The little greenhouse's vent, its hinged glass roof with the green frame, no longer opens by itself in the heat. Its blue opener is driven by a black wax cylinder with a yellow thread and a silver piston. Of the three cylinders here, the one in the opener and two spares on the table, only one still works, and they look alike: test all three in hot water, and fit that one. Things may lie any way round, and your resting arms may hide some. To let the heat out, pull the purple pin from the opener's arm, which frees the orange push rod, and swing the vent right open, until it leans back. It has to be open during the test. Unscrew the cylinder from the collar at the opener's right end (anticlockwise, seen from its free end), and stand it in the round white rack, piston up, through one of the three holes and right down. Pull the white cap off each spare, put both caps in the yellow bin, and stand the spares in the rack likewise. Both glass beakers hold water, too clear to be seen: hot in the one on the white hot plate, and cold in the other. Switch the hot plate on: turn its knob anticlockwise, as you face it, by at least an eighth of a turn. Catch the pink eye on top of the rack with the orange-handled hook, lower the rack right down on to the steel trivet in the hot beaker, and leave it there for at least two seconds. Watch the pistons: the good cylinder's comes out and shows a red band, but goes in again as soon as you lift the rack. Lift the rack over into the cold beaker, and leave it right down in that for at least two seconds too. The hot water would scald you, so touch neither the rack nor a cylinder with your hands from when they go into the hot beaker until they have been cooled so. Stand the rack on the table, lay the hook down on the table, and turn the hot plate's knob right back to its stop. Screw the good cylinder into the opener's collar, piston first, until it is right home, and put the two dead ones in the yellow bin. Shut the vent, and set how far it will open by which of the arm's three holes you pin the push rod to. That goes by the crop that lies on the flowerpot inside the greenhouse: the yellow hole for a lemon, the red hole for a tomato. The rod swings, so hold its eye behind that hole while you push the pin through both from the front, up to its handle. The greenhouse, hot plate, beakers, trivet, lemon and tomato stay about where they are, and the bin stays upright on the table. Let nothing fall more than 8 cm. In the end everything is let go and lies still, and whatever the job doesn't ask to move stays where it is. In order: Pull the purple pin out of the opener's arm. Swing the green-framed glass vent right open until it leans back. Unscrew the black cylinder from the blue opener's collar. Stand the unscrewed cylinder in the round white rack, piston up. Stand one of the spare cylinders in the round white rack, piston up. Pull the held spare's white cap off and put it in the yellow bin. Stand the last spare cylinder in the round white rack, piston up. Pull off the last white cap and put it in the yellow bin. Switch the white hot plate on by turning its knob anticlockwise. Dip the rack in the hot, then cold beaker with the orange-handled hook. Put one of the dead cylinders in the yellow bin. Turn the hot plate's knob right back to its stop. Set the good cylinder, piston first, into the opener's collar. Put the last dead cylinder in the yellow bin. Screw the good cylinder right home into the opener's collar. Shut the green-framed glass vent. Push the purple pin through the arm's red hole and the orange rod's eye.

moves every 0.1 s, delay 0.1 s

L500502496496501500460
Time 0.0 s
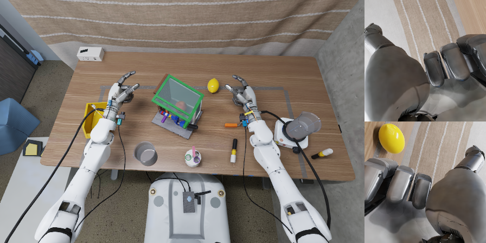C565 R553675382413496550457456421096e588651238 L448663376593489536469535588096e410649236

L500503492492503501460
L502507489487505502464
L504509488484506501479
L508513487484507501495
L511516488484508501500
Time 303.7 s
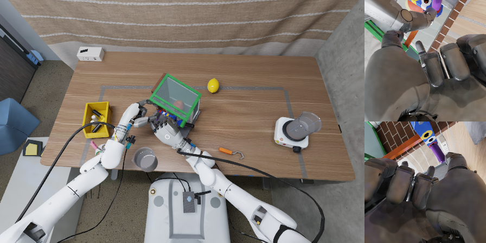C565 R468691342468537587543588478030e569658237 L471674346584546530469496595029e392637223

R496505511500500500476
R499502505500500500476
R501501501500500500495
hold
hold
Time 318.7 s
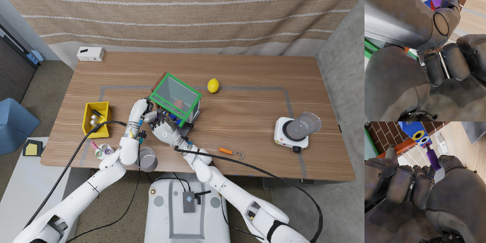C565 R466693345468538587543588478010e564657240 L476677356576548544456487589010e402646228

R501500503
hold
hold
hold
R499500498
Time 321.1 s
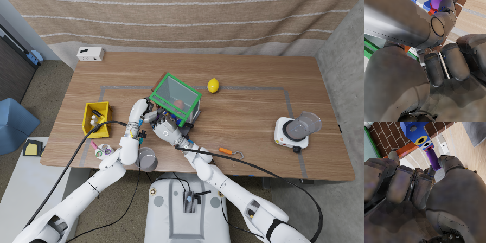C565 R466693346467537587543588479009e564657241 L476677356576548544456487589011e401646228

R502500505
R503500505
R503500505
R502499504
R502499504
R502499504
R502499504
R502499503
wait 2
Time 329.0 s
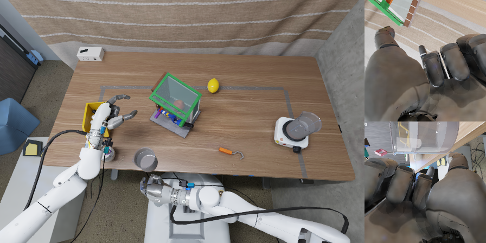C565 R463706279460548578590538523034e598649226 L446659343575545549451487586057e384625210

R497499500
hold
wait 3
R499502507
R499505515
R500505518
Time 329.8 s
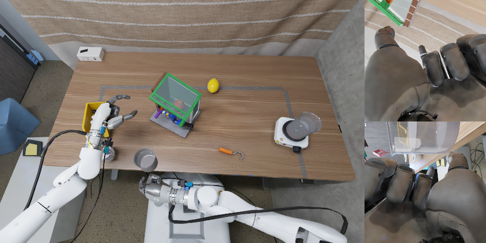C565 R462706280460549578590538523034e597650227 L446659343575545549451487586057e384625210

R500503518
R499501514
R499500512
R498499511
R499499512
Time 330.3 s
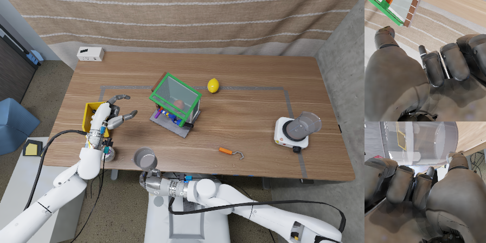C565 R461708286460549578590538523034e594650230 L446659343575545549451487586057e384625210

R499499511
R499499511
R499499508
R500499509
R500499509
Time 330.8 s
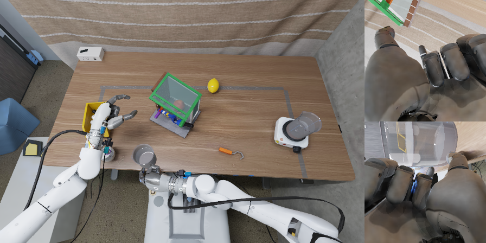C565 R461708290460549578590538523034e593651232 L446659343575545549451487586057e384625210

R500499509
R500499506
R501499504
R501499503
R501499503
R501500502
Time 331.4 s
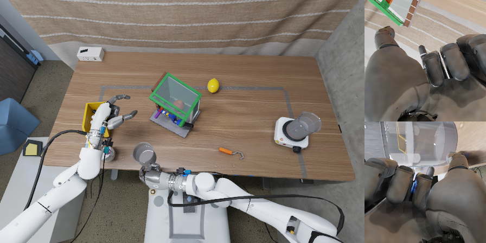C565 R461708292460549578590538523034e593651233 L446659343575545549451487586058e384625210

hold
hold
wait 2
R503494493500500500514
R506487486500500500514
R510481476499499500507
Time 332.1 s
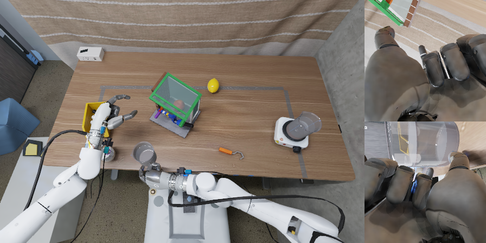C565 R461706291460548578590538522043e594650232 L446659343575545549451487586058e384625210

R513478470
R512480473
R509484476
R505492486
R502498493
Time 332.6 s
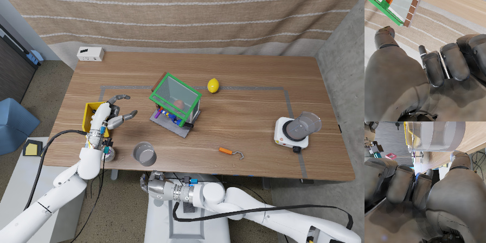C565 R466696281460548578590538523047e602645228 L446659343575545549451487586058e384625210

R501502497
R500502497
R500501498
hold
hold
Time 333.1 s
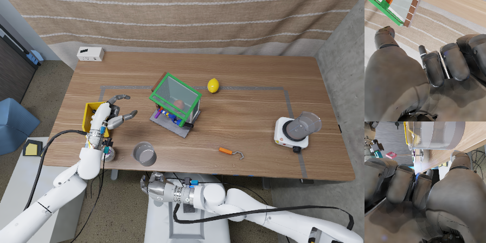C565 R466696280460549578590538523047e603645227 L446659343575545549451487586058e384625210

hold
hold
hold
hold
hold
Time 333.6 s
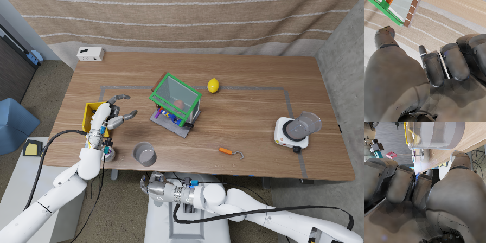C565 R466696280460549577590538523047e603645227 L446659343575545549451487586058e384625210

hold
hold
hold
hold
hold
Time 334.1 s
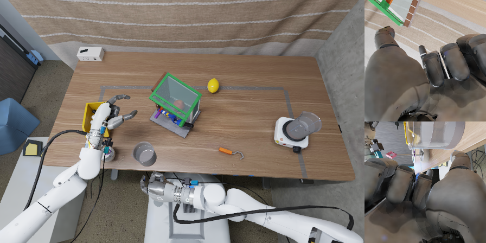C565 R466696280460549577590538523047e603645227 L446659343575545549451487586058e384625210

done
